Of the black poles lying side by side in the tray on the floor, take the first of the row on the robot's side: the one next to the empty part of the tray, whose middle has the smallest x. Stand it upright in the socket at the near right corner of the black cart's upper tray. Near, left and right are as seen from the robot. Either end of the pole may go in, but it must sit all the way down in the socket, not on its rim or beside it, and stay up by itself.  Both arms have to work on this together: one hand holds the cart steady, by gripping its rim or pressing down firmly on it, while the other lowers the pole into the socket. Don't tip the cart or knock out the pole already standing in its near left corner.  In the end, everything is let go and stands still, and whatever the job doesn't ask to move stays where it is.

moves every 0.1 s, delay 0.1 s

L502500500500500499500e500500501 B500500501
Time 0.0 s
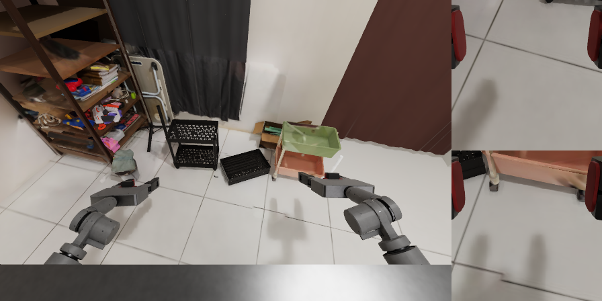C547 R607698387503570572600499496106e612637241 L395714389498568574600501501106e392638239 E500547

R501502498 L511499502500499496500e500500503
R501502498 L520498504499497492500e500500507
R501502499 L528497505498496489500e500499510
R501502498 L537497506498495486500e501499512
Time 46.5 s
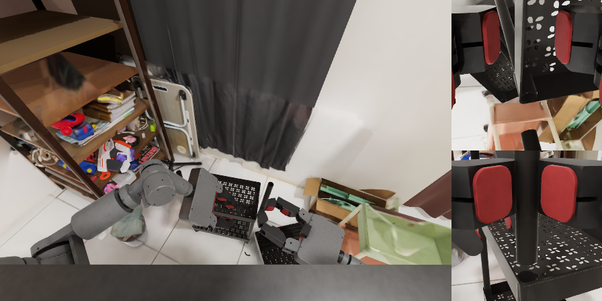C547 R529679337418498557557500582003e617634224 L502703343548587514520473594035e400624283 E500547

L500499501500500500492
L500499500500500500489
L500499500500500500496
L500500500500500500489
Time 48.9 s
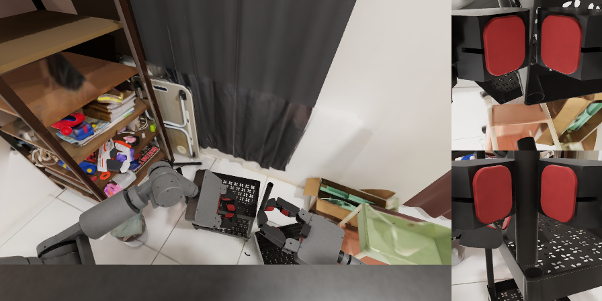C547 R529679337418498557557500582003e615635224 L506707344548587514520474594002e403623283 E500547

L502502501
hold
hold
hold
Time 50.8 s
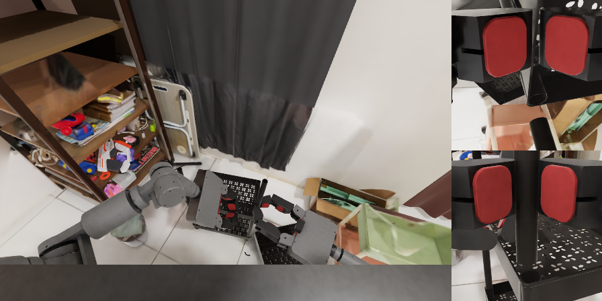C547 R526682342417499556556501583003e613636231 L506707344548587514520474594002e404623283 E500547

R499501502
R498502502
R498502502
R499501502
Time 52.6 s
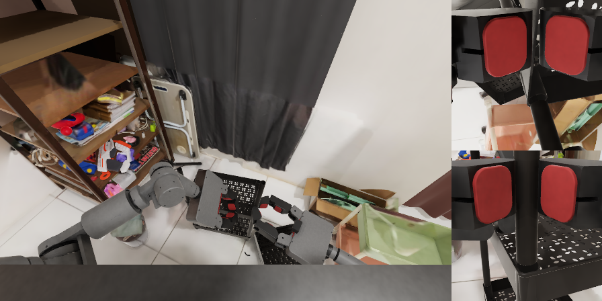C547 R525686343417499556556501583003e611637236 L506707344548587514520474594002e404623283 E500547

R500503500
hold
R500501500
hold
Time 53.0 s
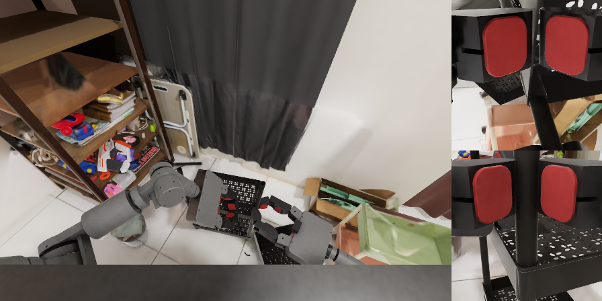C547 R525687343417499556556501583003e611637237 L506708344548587514520474594002e404623283 E500547

R500501501
R500503500
hold
R500501500
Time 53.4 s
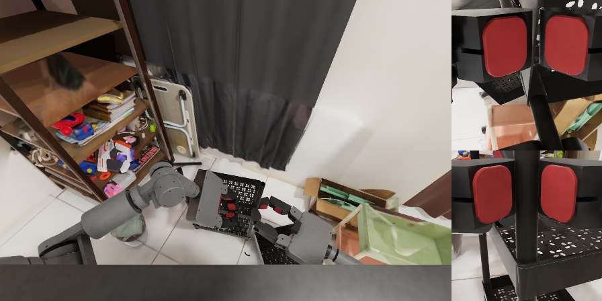C547 R525688343417499556556501583003e611637239 L506708344548587514520474594002e404623283 E500547

R500502500
hold
R500502500
R500503500
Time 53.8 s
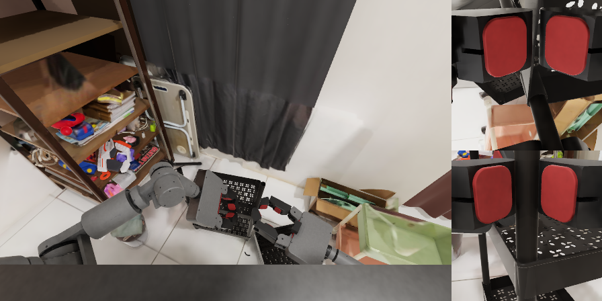C547 R525688344417498556556501583003e610637240 L506708344548587514520474594002e404623283 E500547

Re496501499
Re496501497
hold
hold
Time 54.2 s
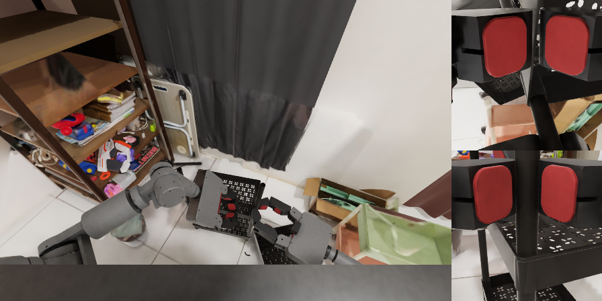C547 R525689344417499556556500583003e609637240 L506708344548587514520474594002e404623283 E500547

hold
hold
hold
hold
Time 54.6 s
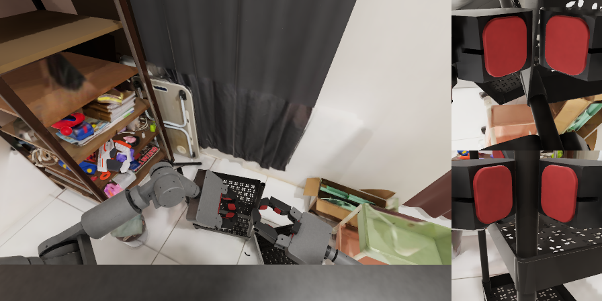C547 R525689344417499556556501583003e609637240 L506708344548587514520474594002e404623283 E500547

R500501500
R500502501
R500502501
R500502500
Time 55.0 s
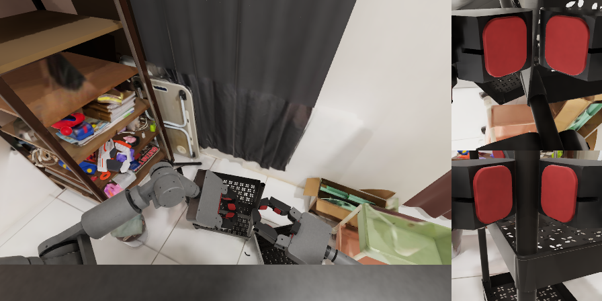C547 R525690344417499556556501583003e609637241 L506708344548587514520474594002e404623283 E500547

R500502500
R500502500
R500502500
hold
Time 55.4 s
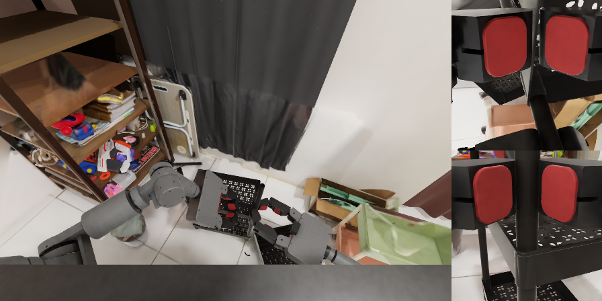C547 R525690344417498556556501583003e609637243 L506708344548587514520474594002e404623283 E500547

R500502500
R500504500
R500502500
Re498501496
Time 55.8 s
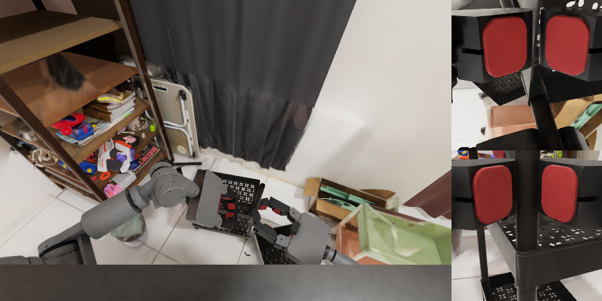C547 R525690344417498556556500583003e609637245 L506708345547587514520474594002e404623283 E500547

hold
hold
hold
hold
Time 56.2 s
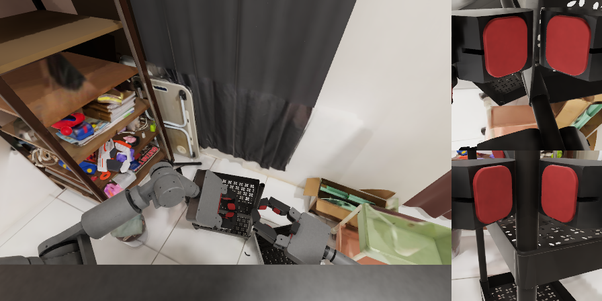C547 R525691344417498556556500583003e608637245 L506708344547587514520474594002e404623283 E500547

hold
hold
hold
R500498500499500500540
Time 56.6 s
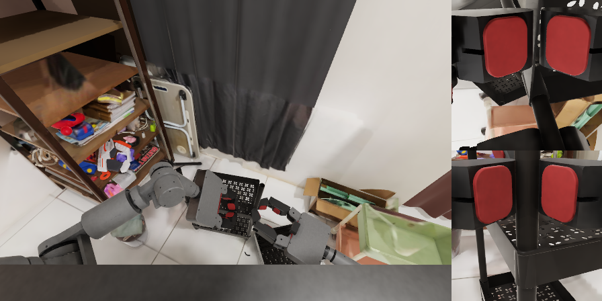C547 R525691344417498556556500583003e608637244 L506708344547587514520474594002e404623283 E500547

R500496500499500500540
R500497500500500500540
R500498500500500500540
R500499500500500500540
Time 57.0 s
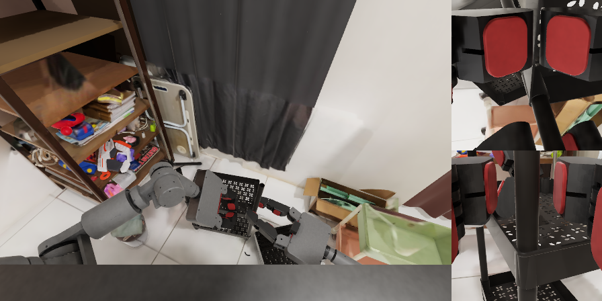C547 R525690344417499556556501583074e608637242 L506708344547587514520474594002e404623283 E500547

R500499500500500500522
R505498497500500500505 L500495500500500500540
R510498494 L500491500500500500540
R511500492 L499491499500500500540
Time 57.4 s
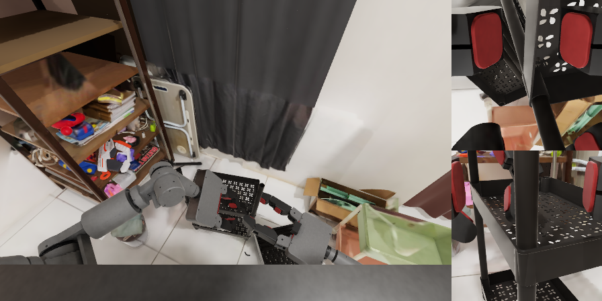C547 R526690343417499556556501583106e609637241 L506707344547587514520474594037e404623283 E500547

R511499491 L500490500500500500540
R511499492 L500491500500500500540
R507499496 L500494500500500500525
R506499496 L500494500500500500509
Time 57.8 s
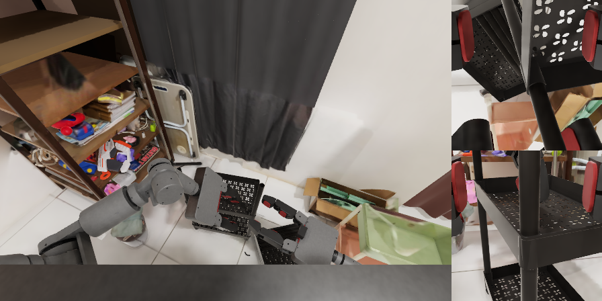C547 R530691340417499556556501583106e611637239 L506703344547587514520474594102e404622284 E500547

R508499494 L500493500
R509499495 L500493500
R508499495 L500494500
R507499495 L500494500
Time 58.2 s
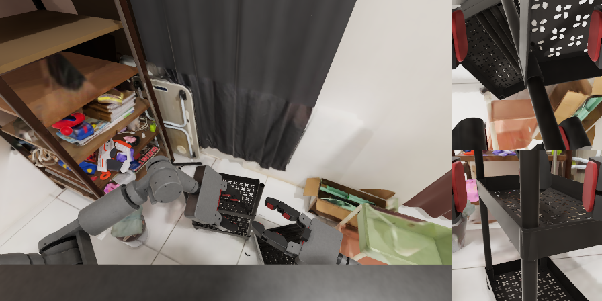C547 R534691338417499556556501583106e613637238 L506701344547587514520474594106e404622285 E500547

R506499496 L500494500
R505499497 L500495500
R505499497 L500495500
R504499497 L500495500
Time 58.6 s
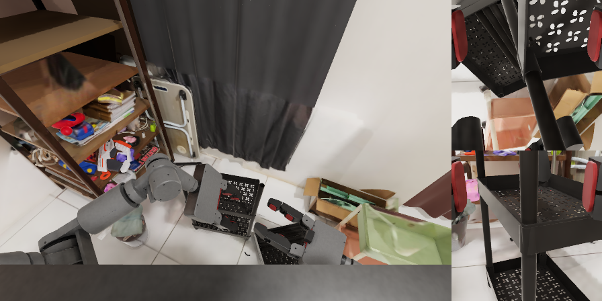C547 R536691336417499556556501583106e614636237 L506699344547587514520474594106e404621285 E500547

R504498497 L500495500
R504499497 L500495500
R504499498 L500495500
R503499498 L500496500
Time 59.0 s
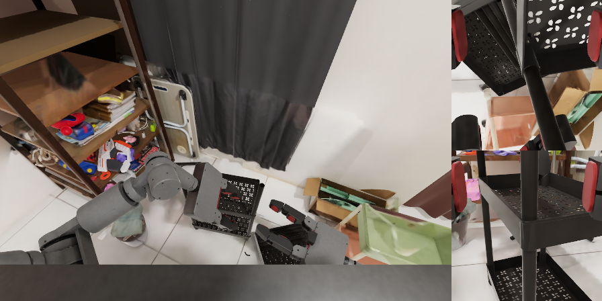C547 R538691335417499556556501583106e615636237 L506697344547587514520474594106e404621286 E500547

R502499498 L500497500
R503499499 L500497500
R503498499 L500496500
R503499498 L500496500
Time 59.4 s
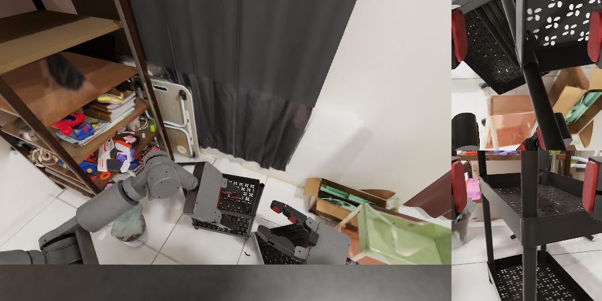C547 R539691334417499556556501583106e616636237 L506696344547587514520474594106e404621286 E500547

R502499499e497501501 L500497500
R502499499e496501500 L500497500
R503499498 L499496500
R502499497 L500496500
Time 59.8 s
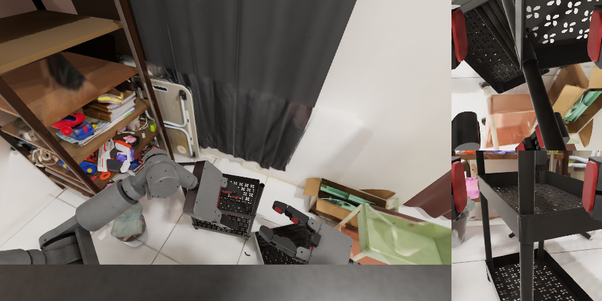C547 R541691333417499556556501583106e615636236 L506695344547587514520474594106e404620287 E500547

R502499498 L500497500
R502499498 L500497500e496497504
R502499499 L500498500e496497503
hold
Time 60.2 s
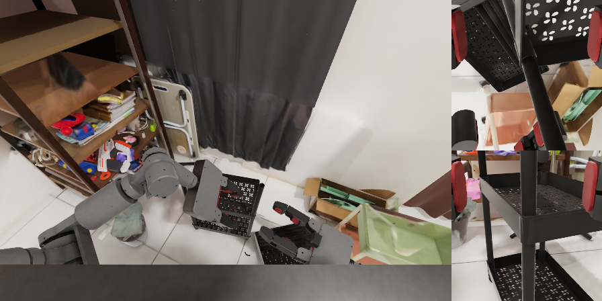C547 R541691333417499556556501583106e616636236 L506693344547587514520474594106e404620288 E500547

hold
hold
hold
hold
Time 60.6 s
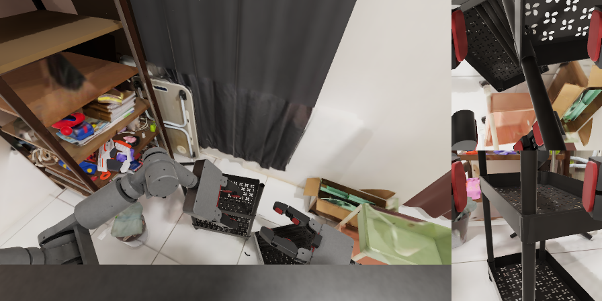C547 R541691333417499556556501583106e616636236 L506693344547587514520474594106e403619288 E500547

hold
hold
hold
hold
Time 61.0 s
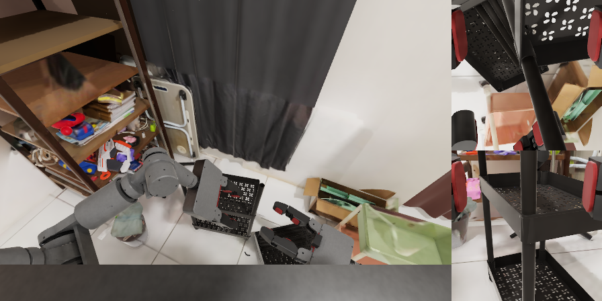C547 R541691333417499556556501583106e616636236 L506693344547587514520474594106e403619288 E500547

hold
hold
hold
hold
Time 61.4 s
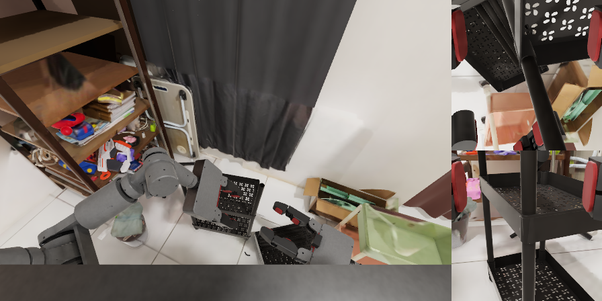C547 R541691333417499556556501583106e616636236 L506693344547587514520474594106e403619288 E500547

done
